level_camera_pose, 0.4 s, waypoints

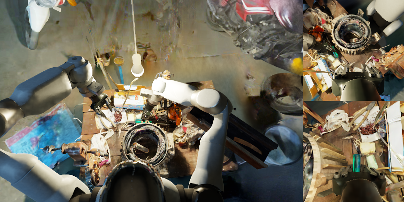R -44 1153 461, -37 88 -30, 0 33 94, 27. L -197 893 390, 25 95 -17, -55 -1 -84, 40. Camera 1217, 1 89 46, 100 -2 0
R489788365463588470500533594027 L451723348525595483445499416040

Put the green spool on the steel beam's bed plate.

R481751370443582493515519597000
